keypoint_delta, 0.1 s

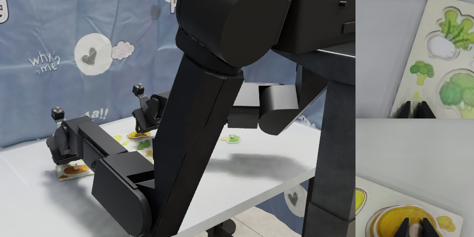R -117 486 1140, -47 70 54, 75 0 66, 12. L -303 492 954, -41 72 55, 80 0 60, 10. Camera 510, 0 37 93, 100 0 0

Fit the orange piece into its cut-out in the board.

R498502496508501505490502490 L501506498506503501499504495
